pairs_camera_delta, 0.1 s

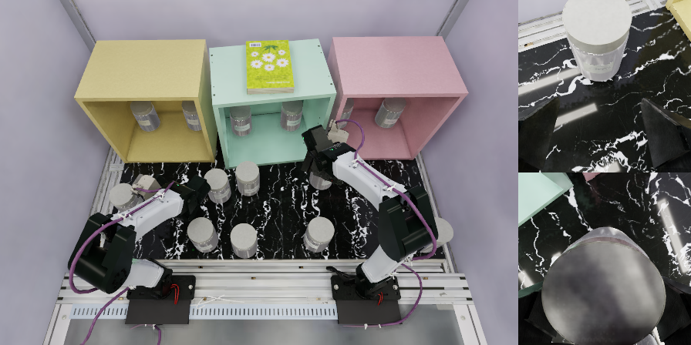R 213 -1 1001, 26 -3 96, 90 36 -23, 81. L -343 104 946, -85 -13 51, 39 -81 44, 86. Camera 974, -1 -49 -87

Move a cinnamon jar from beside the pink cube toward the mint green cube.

R: position x=-1 y=+0 z=-2 rotation rx=+0.2 ry=-0.3 rz=+0.1 grip=-32 | L: position x=-13 y=-10 z=-11 rotation rx=+1.9 ry=-5.2 rz=+0.8 grip=+1
